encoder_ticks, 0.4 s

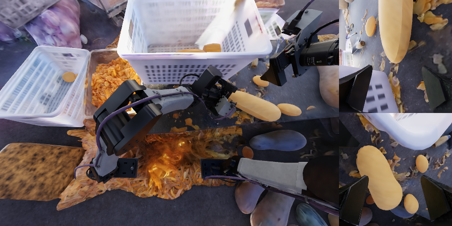R joints -27 91 93 -63 -30 -65, 355 -366 247, 60 25 -76, 64 -73 26, 87. L joints -51 129 86 13 36 73, 326 -262 86, 0 -91 -41, -59 33 -74, 86. Camera 74 1 564, 32 0 -95, 1 -100 0
1740,3083,3109,1329,1710,1304,87,1471,3516,3030,2193,2454,2873,86

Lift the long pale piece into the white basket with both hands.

1729,3051,3087,1322,1691,1273,86,1457,3575,3100,2153,2458,2924,87
